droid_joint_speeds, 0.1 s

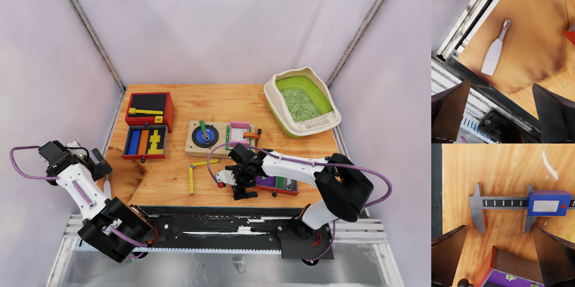R joints 49 91 49 -36 -17 -55, 162 -82 19, -11 34 -94, 96 26 -2, 87. L joints 52 60 49 -50 6 9, 152 474 131, 37 30 -88, 65 -76 1, 86. Camera -115 11 854, 50 2 -86, 2 -100 -2

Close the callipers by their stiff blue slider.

[0.01, -0.01, 0.02, -0.01, 0.00, 0.01, 0.01, 0.00, 0.00, 0.00, 0.00, 0.00, 0.00, 0.00]
